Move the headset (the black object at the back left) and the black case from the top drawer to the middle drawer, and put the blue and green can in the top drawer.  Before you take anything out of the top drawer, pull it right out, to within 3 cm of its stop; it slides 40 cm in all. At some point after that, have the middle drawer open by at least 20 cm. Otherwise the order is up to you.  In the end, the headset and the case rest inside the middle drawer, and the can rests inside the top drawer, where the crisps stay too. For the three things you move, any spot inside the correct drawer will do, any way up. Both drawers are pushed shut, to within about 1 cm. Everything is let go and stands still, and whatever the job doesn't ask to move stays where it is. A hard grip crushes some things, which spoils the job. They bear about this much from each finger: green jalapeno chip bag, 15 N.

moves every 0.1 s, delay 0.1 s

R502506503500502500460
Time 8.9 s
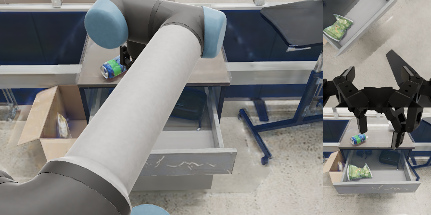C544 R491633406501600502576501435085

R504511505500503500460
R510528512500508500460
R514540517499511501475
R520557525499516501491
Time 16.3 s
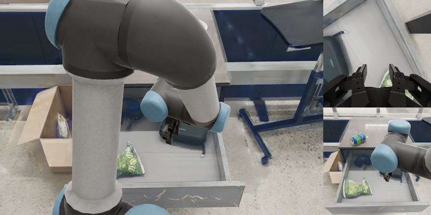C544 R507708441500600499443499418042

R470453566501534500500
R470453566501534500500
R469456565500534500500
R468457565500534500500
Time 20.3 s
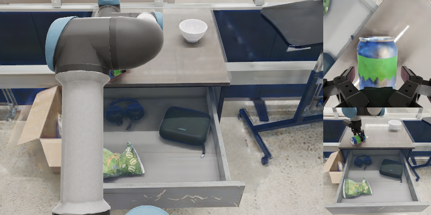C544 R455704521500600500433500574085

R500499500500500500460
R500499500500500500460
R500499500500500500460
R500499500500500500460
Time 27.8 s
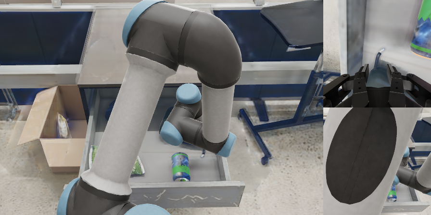C544 R540749459523596516405526481035

R508536506
R505522504
R504515503
R502505501
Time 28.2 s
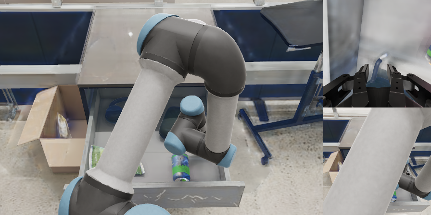C544 R542759460523596516406526478035

R501502501
hold
hold
R500500501500500500465
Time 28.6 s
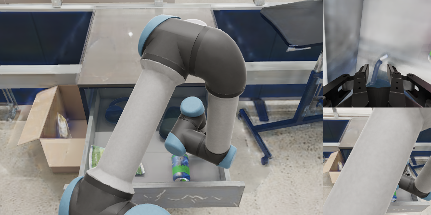C544 R543760460523596516406526478035

R500501501500500500465
R500501501500500500467
R500501500500500500483
R500500500500500500491
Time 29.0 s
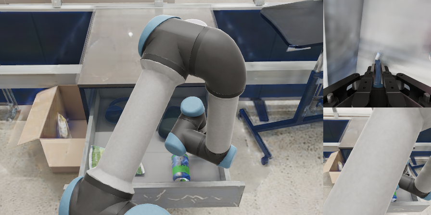C544 R543760461523596516406526478009

R500500500500500500491
R499494500499498501491
R499487501499495501491
R499474501498490501491
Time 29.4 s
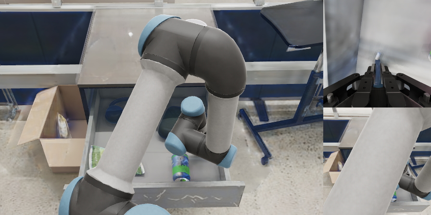C544 R542758460521596516406525476009

R499465502497487501491
R498458503496485502491
R497458505496485502491
R494453507496483502491
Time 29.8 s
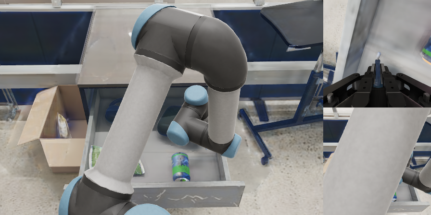C544 R542746461516598515411521459009

R492449509495481502491
R490444511495479502491
R490444511495479503491
R488444509495479503491
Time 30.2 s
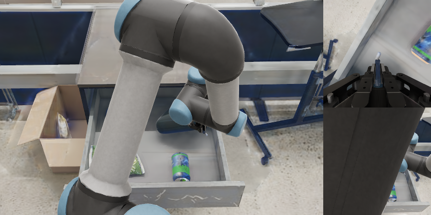C544 R538728464510599511424515437009

R486444507495479503491
R483445503495478502491
R481445500496478502491
R484444492495478502491
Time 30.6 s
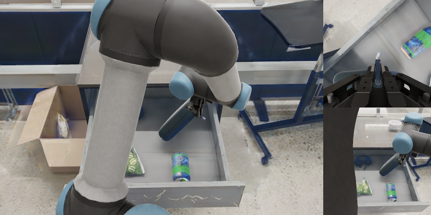C544 R532709465504600505444507418009

R487442486495477503491
R494434484496481502491
R498427486498485502491
R498419498499493500491
